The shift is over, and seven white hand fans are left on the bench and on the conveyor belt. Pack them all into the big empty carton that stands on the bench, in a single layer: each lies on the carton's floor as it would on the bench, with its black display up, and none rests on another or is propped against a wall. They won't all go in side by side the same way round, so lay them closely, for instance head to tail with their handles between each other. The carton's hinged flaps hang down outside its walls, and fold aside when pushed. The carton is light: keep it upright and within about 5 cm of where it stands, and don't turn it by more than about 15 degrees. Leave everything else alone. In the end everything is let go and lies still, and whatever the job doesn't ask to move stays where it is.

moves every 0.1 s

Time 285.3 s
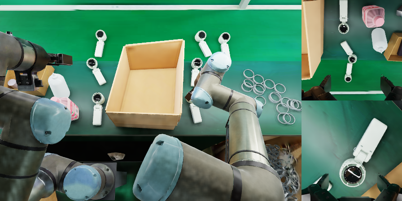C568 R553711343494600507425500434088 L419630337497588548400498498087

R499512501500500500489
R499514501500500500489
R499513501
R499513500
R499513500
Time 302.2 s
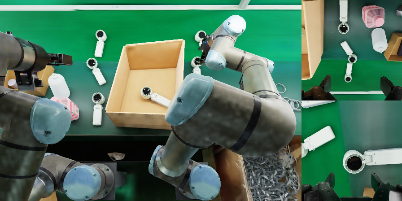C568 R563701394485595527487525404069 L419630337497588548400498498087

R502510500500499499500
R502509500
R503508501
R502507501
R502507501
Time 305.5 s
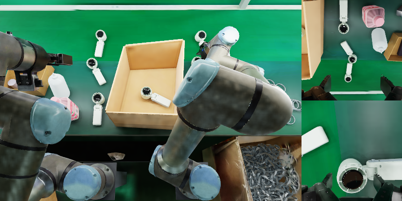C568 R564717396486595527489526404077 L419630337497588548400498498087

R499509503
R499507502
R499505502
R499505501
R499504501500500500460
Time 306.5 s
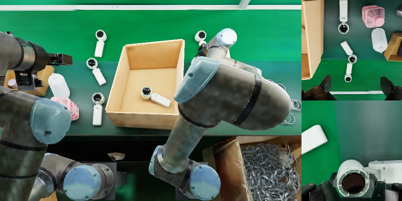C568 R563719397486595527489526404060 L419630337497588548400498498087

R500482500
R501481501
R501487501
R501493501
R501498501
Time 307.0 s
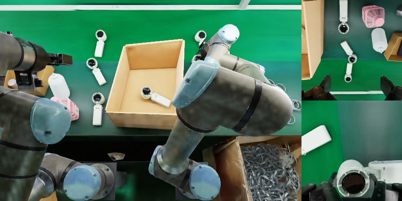C568 R563714397486595527489526404060 L419630337497588548400498498087

R501498501
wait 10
R499493500
R496474500
R491447499500498500490
R484422495
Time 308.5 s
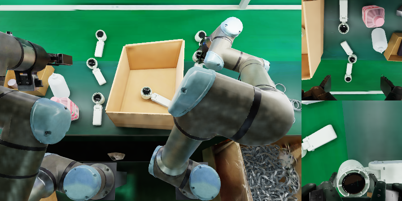C568 R562702397485595527490526404060 L419630337497588548400498498087

R479405488501496500490
R474397479501496500490
R471398471501496500490
R470409467501497500490
R474427469501497500490
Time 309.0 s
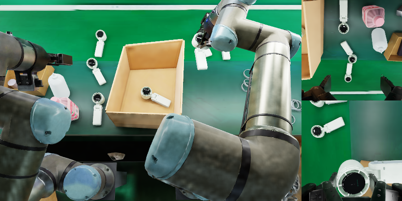C568 R551659386484595527495527404060 L419630337497588548400498498087

R483454478
R492479489
R497496497
hold
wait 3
R481500492499494500490
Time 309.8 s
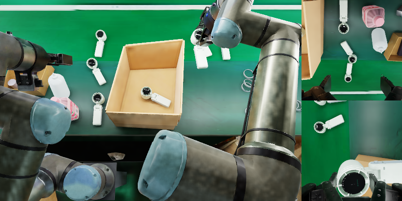C568 R547650381483595527497527404060 L419630337497588548400498498087

R437500468499480500490
R387500434499462499490
R412500446500470500490
R412502433500466500490
R421504426500467500490
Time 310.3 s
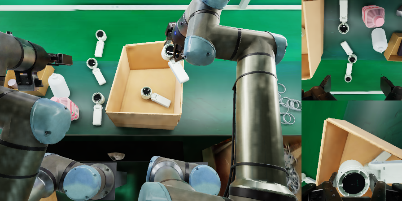C568 R511651357473595517540527412060 L419630337497588548400498498087

R417505419500465500490
R464503460500484500490
R491502490499496500490
hold
hold
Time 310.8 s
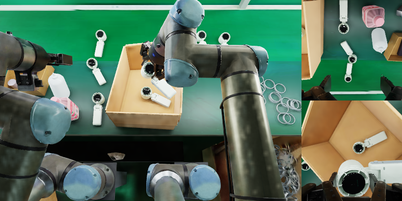C568 R496652341471595510558526423060 L419630337497588548400498498087

hold
hold
R498509499500497500490
R491533497500490500490
R482566491500481499490
R474594480500473499490
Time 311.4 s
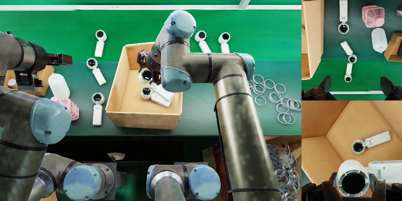C568 R492666339470595506569526433060 L419630337497588548400498498087

R471608465500468499490
R472610452499466500490
R476598445499468501490
R482578447499474501490
R489549462500483501490
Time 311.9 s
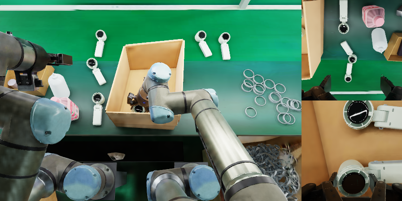C568 R482709318471595491592526471060 L419630337497588548400498498087

R495523481500492500490
R499506495
hold
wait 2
R500504500
R500507500
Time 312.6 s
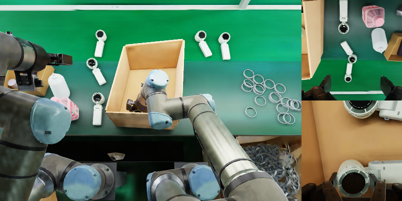C568 R481713315471595490593526475060 L419630337497588548400498498087

R500510500
R500507500
R500506500
R500504500
R500503500500500500514
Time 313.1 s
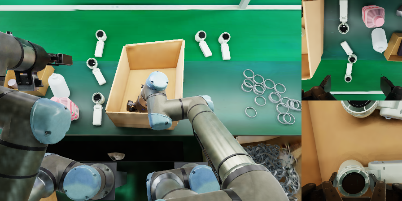C568 R481716315471595490593526475060 L419630337497588548400498498087

R500501500500500500510
R502495500500500500510
R504489501500500500505
R506484502
R506483503
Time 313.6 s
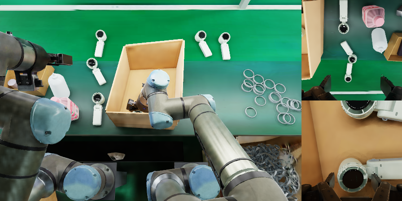C568 R483713316471595489593526475069 L419630337497588548400498498087

R504489502
R501495501
hold
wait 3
R504493512502502500500
R514475542506507499500
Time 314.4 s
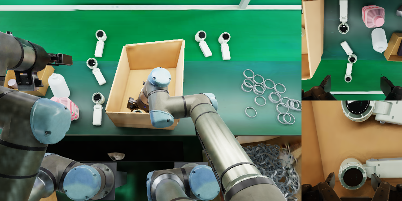C568 R484709318471595491593526474069 L419630337497588548400498498087

R531449583512514497500
R549423613517520495500
R537444578512514496500
R547434579513516496500
R559422581514519496500
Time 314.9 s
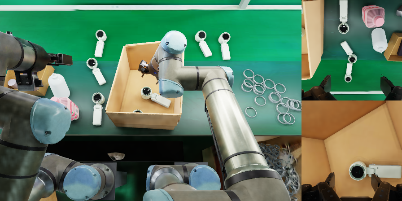C568 R501682357478596518586528458069 L419630337497588548400498498087

R554429572513517496500
R552435555511515496500
R548441544510513497500
R550437546511514497500
R523473518504506499500
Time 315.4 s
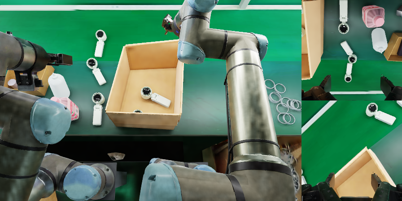C568 R523652383489591539576533445069 L419630337497588548400498498087

R506494504
hold
hold
hold
R506502507500502500500
R521509525500505500500
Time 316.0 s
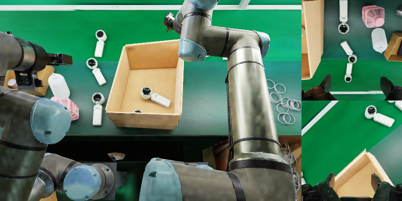C568 R525652385489591539575533443069 L419630337497588548400498498087

R545520549500511500500
R570535569500517500500
R591549579500521500500
R608564581500523500500
R619575576501524500500
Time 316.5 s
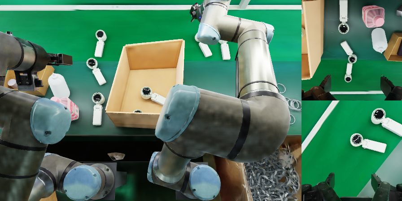C568 R560672417501591541557533425069 L419630337497588548400498498087

R579552546501516500500
R578555537501516500500
R582561532500517500500
R605581535500521500500
R581566521500516500500
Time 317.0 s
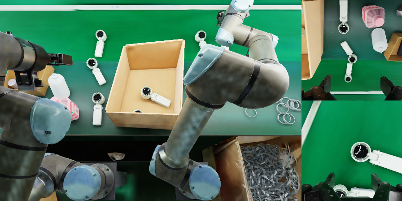C568 R600702435512591540533534412069 L419630337497588548400498498087

R552543510501510500500
R523519504500504500500
R506504501
hold
hold
